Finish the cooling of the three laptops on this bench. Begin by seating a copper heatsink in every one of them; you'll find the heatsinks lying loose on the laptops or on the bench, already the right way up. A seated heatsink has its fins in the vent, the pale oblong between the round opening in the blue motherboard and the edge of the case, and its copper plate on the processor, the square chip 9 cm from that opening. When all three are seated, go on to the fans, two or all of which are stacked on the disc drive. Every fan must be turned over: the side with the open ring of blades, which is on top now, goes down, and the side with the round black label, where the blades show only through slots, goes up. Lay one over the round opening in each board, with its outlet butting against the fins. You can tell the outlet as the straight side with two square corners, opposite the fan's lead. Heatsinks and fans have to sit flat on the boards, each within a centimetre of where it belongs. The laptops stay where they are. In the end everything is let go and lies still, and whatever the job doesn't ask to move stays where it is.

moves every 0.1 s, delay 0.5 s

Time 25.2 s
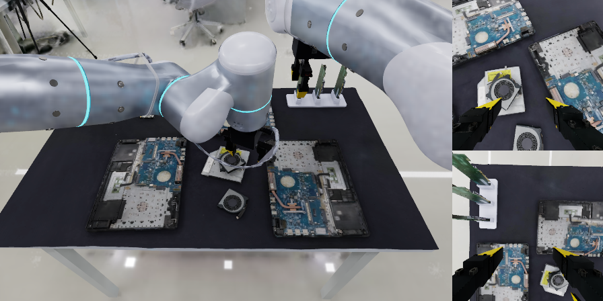C548 R551622421500600500500500400083e564538298 L509650377504598518587506452078e417536297

L492504509496509501500
L493505506495513502500
L495504507496509501500
L496504505496511502500
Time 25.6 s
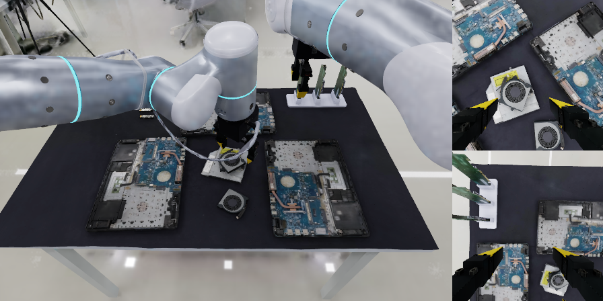C548 R551622421500600500500500400083e564538298 L502650382504599511577504436084e413539299

L497504503495514502500
L500503503497509501500
L502503503
L502505500
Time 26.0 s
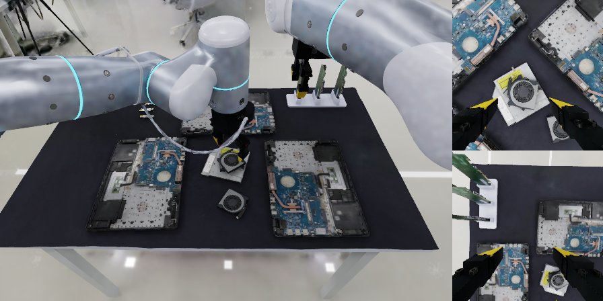C548 R551622421500600500500500400083e564538298 L499652385502600506567503426084e412542302

L501506499
L501506499
L501505499
L501503498
